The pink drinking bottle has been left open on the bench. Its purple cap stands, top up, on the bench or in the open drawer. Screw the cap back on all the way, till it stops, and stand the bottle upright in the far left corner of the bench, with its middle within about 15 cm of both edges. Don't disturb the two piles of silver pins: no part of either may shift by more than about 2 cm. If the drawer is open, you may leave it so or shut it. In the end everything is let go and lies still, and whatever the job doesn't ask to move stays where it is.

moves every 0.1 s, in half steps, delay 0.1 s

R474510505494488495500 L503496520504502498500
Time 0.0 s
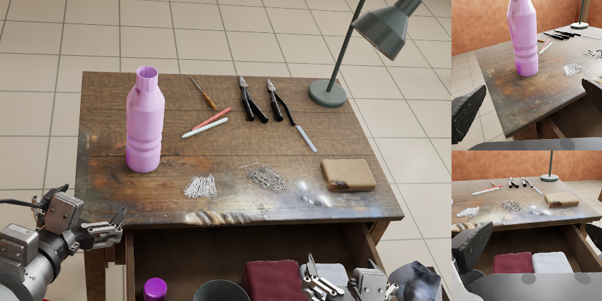C544 R572673377499527596600500501101e612685227 L473673397529527592595504469100e389686268

R447520511486476489500 L507494538508506496500
R439524515483470485500e558444555 L502496541507504498500e475470534
R439522515485470487500e561436562 L500500534504502498500e472466534
R441524516483472485500 L505496534506504499500
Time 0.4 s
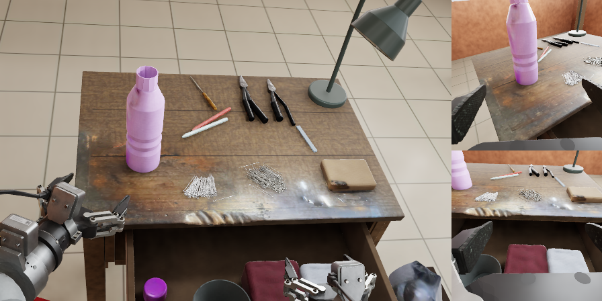C544 R562677379485536592598495518101e618679234 L474671403533522592594502466100e387684271

R437524515483472485500 L507498535505506496500
R438520517485470487500e545426580 L504496538507504498500
R442524515483470485500e552402585 L502496538507504498500
R445524517483472485500 L506496539506504495500e499492524
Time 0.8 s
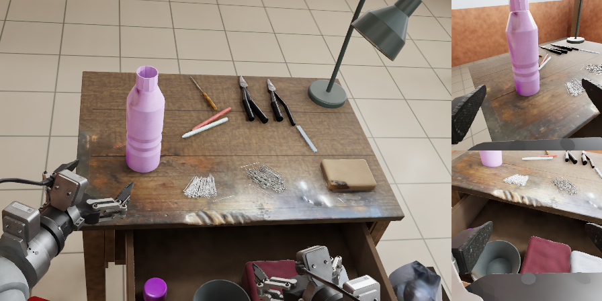C544 R548683381470549582591489540101e626667248 L475670410536517592593502463100e386682276

R443522517483472485500 L502496541506504495500e501494526
R444524518485472484500e514402595 L504498538507506498500
R447522518485472484500 L503498540507504498500
R444524518483470485500 L505498541505504496500
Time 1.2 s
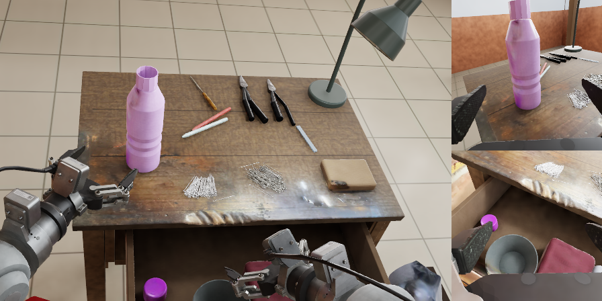C544 R535688383459562567579488560101e630649267 L476669417540511591591501459100e387682281

R444524518483472485500 L506496539505504496500
R447524521485474484500 L502494538507504498500
R446524520485472484500 L504496535508504496500
R449524519485472484500 L502498534505502496500
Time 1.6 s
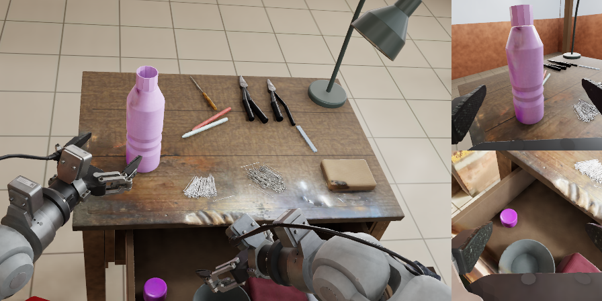C544 R521693385452573549563489577101e625633286 L478667424544506590590501456100e390683285

R452524522485472484500 L505500531504502498500
R451528523486474485500 L504496525504504498500
R452532524487478488500 L503500520504502498500
R467526518490484490500e440448555 L501500513
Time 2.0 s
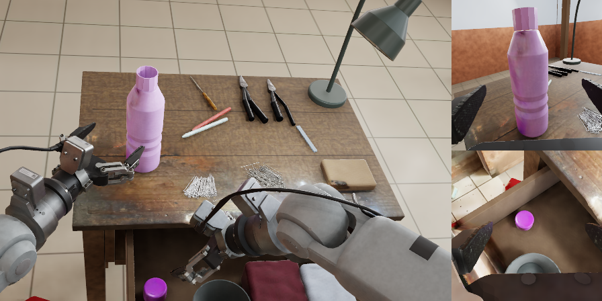C544 R509698387451582530544494589101e613623303 L478666430546502589589501454100e392683289

R477522518493490492500e446446542 L504502508
R483522517496490492500 L502498507501502498500
R479524512495490494500 L502500507
R483520510495492496500e455468527 L501502506
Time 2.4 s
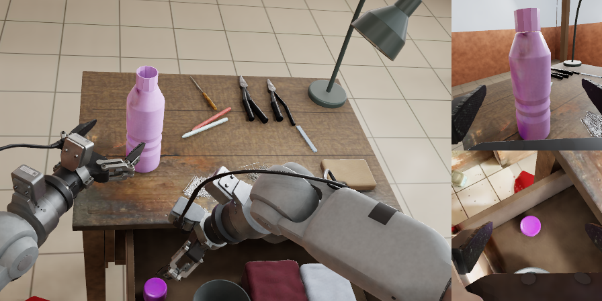C544 R502703389453586521535497593101e602615312 L478666431546501589589500454100e393684290

R486514509497494498500e456460522 L502500504
R498510509499496494500 L503498502
R497510508498498496500
R492510504498496496500 L503500502
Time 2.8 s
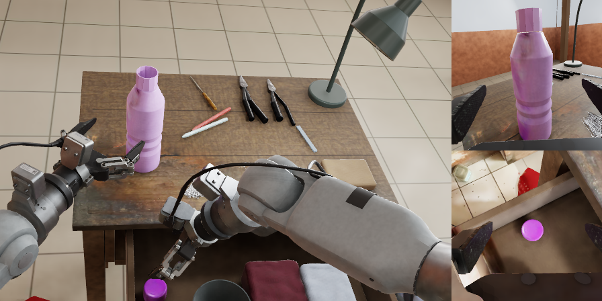C544 R499706390454587516531499595101e595611316 L478666432546500589589500454100e394684290

R489510504e468476513 L503502502
R490512503498496499500e466474512 L503502502500502500500
R498510506 L503502502
R502506507
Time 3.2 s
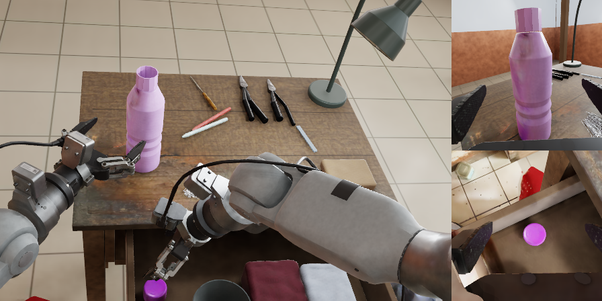C544 R497708390454588514529500596101e590608318 L479666432547500588588500453100e394684291

hold
hold
hold
hold
R500520497498498499481 L510500517
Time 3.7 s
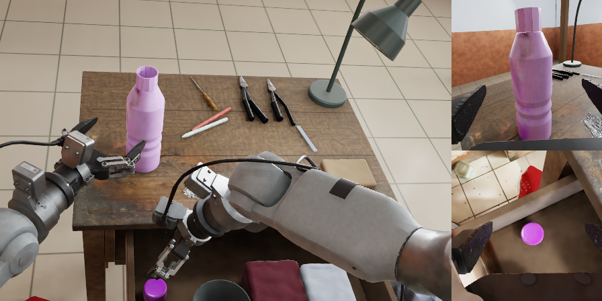C544 R497708391455588514529499596101e589608318 L479666433547500588588500453100e394684291

R498538496498498499481 L518500533
R502552494498500499471 L520500537
R504554495500502500482 L517502535
R502558497500500500484 L516502532
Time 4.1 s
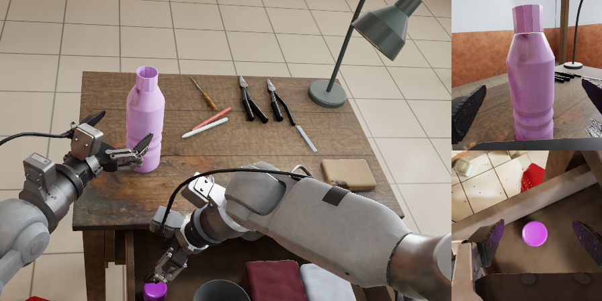C544 R496715390455588513528500596075e588611320 L482666438547500588588500453100e398685296

R502562497498500499492e488528509 L516502532
R503560500498500499495 L515502531
R503552500 L514502528
R503536502 L509502519
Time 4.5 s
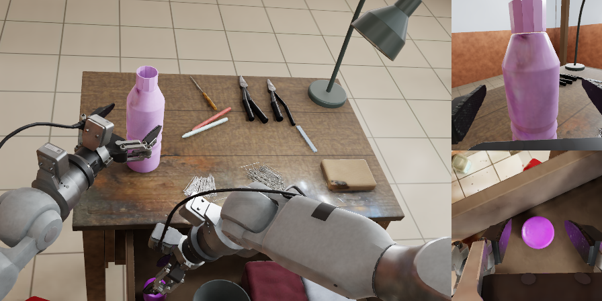C544 R496727390455588513528500596063e586617321 L485666444547500588588500453100e402685301

R502530501 L507502518
R500528503 L507502518
R501528498 L508500516
R503518500 L506500509
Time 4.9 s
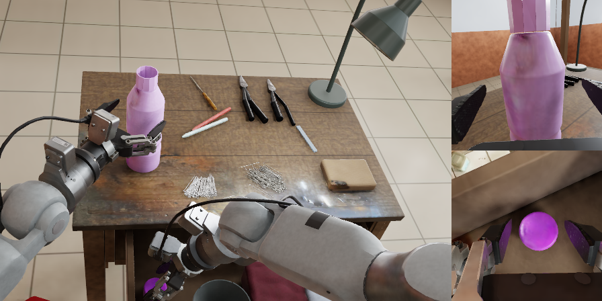C544 R496733390455588513528501596063e585621322 L487666448547500588588500453100e405685304

R502514501 L504502508
R502514501 L504502508
R500516500 L504502508
R502516501 L504500508
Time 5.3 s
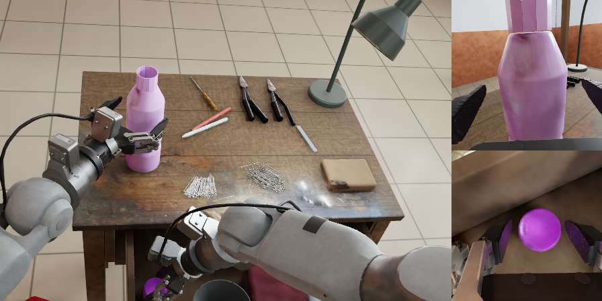C544 R496735390455588513528501596063e584623322 L488666449547500588588500453100e406685305

R502514501e507520498 L504502508
R502512501e507520498 L504500508
R498506499 L502500504
hold
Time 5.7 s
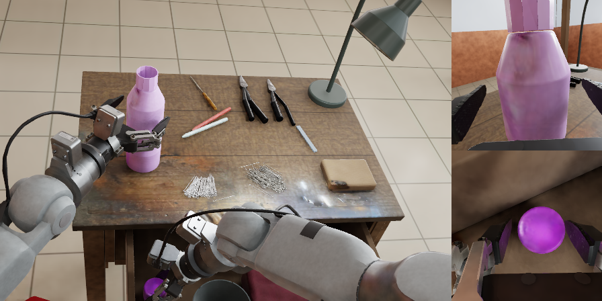C544 R496738390455588513528500596063e584626322 L488666451547500588588500453100e407685307

hold
hold
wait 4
R502500501500500500460 L500500500500500500460
R500500500500500500460 L500500500500500500460
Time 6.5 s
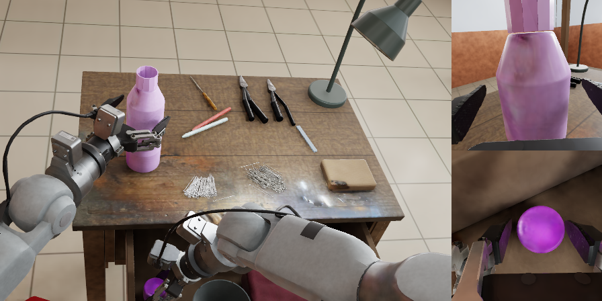C544 R496738390455588513528500596058e585626322 L488666451547500588588500453096e407685307

R500500500500500500460 L500500500500500500460
R500500500500500500460 L500500500500500500460
R500500500500500500460 L500500500500500500460
R500500500500500500460 L500500500500500500460
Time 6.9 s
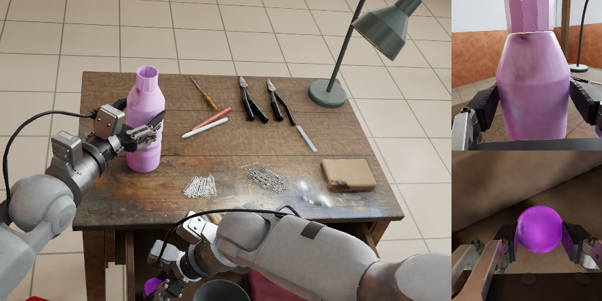C544 R497738390455588513528500596044e585626322 L488666451547500588588500453069e407685307

L500500500500500500460
R500460500 L501478496502502501490
R500420500 L503456490
R495402506 L502450484505506504490
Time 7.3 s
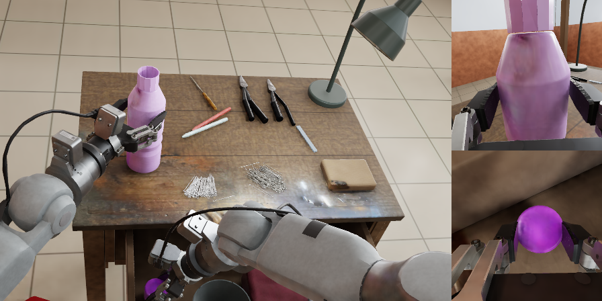C544 R497734389455589512528501596044e586624321 L489665450548501588588501452069e407684307

R495412504 L503456480508510506490
R497434498 L499474484505508506490
R503434500503498500490 L504484478506512509490
R508428499 L509490467508518513490
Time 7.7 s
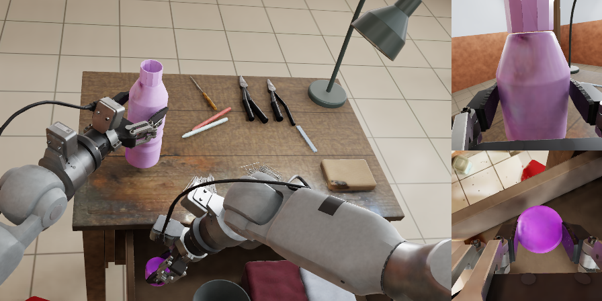C544 R497719390455588513528500596044e589614320 L490659446553501585584506447069e403681307

R509434502504498501490 L504494471509516512490
R523442502507492500490 L506496472509516512490
R540448500507486500490e522452477 L508500469508516513490
R546448504510488500490e523450475 L506500472508516513490
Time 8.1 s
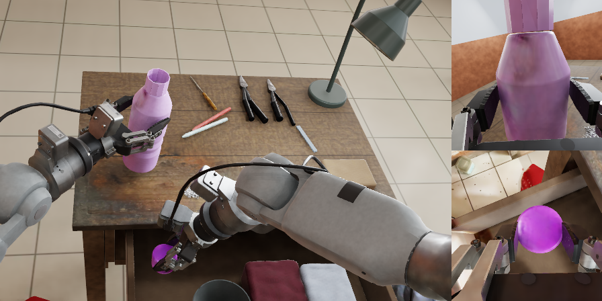C544 R500706390454588513524498597044e593607316 L492659440563502577576516437069e397678305

R554452505511488498490 L509494472507516510490
R557454497510484500490 L505496474507516510490
R562454501512484501490 L505496474509516512490
R540470502508490499490 L501496486506508509490
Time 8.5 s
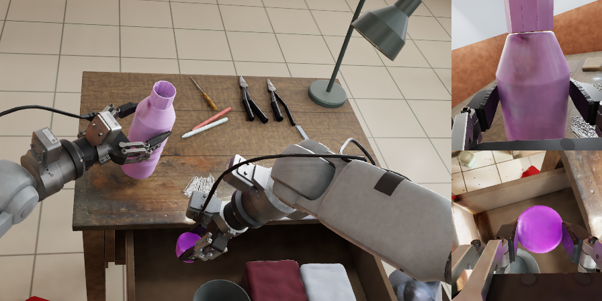C544 R511697390452587515514490599044e598599311 L495660433572504569566525429069e393674305

R539470501508490499490 L502496484504510508490
R546462499510486500490 L507496473506514509490
R564452505512486501490 L505496474509516512490
R540468502507490500490 L503496482507510508490
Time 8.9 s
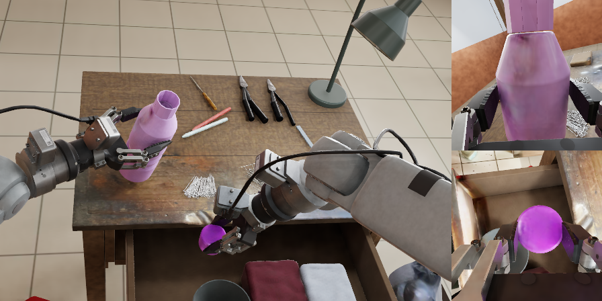C544 R521690390451586516505484599044e603596306 L496661428578507562557532425069e391671305

R532462507510488500490 L503496480506510509490
R534450505514480501490 L508498469508518513490
R537448510514484501490e522496477 L506494472509516512490
R521442515516482499490e513498485 L505496474509516512490
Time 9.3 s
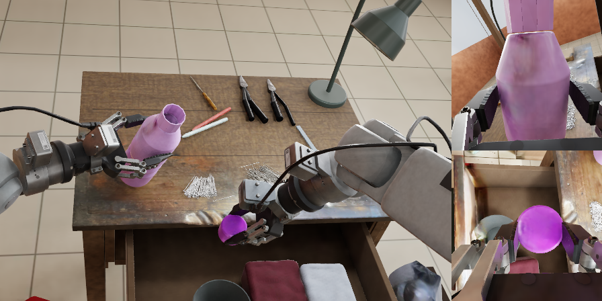C544 R528682390449584517494476597044e607593301 L498661422584510554546540421069e388668305

R501430516517476500490 L509502464509520514490
R497442515514482501490 L505498474507514510490
R497440518517482500490 L503496475507514510490
R494434515517476500490 L509500464509520514490
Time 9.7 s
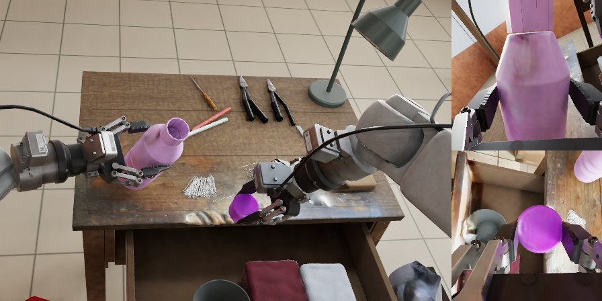C544 R530671393446582519481466592044e609592299 L500662416588516544533547418069e387665306

R494440515514480501490 L506496475507516510490
R494440518517480500490 L505496476507514510490
R495434516518476499490 L508500466509518514490
R495440516514482501490 L506496472508516513490
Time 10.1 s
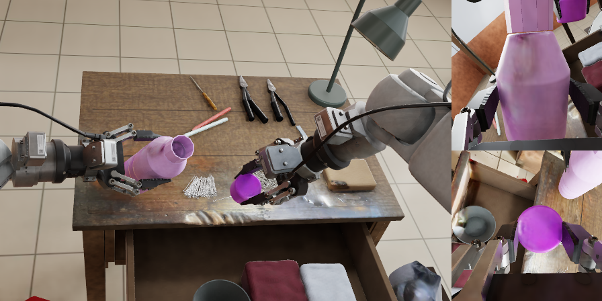C544 R528660395443580519466457584044e607590300 L502664409592522533517553417069e387663307

R494438518516482502490e492500507 L506494475507514510490
R495434516517476500490e490502510 L507496473507516510490
R493442517514480501490 L505498479506512509490
R489446512517480500490 L504494488505508506490
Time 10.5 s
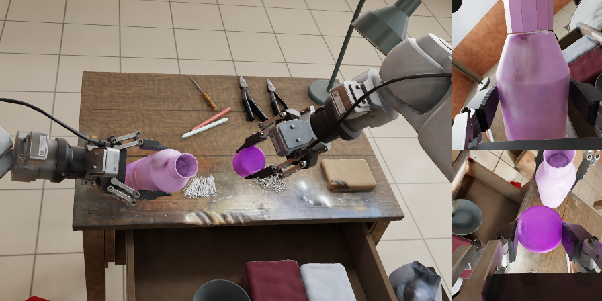C544 R528647398440578519455448572044e605589301 L503664402593529524503558418069e387660309

R488448506518476499490 L504496488505508504490
R486456505514482501490 L502496491
R480476497512484501490 L500496500
R476492485512484501490 L499496502
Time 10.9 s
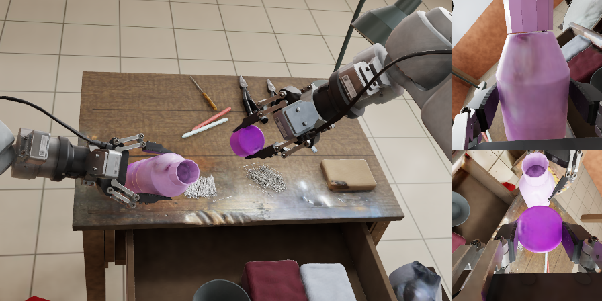C544 R525639399437576518445441559044e603588302 L504664400593531520498560420069e387659310

R471496481510486500490 L499496502
R477496481508488499490 L499496502
R484494488506492499490e507514500 L499496502
R489498492504494501490e509518502 L500496500
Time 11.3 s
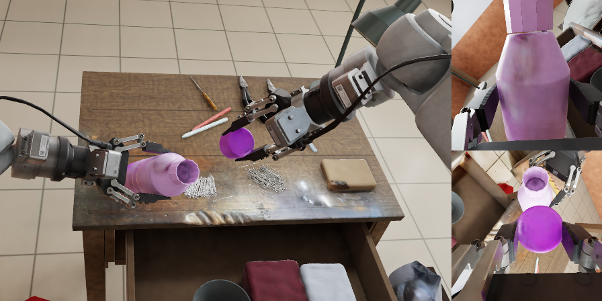C544 R521638396436575518440437550044e604588302 L504664400593531520498560420069e387659310

R487502491503494502490
R487504488503494500490
R487502488503494500490
R487502488503494500490
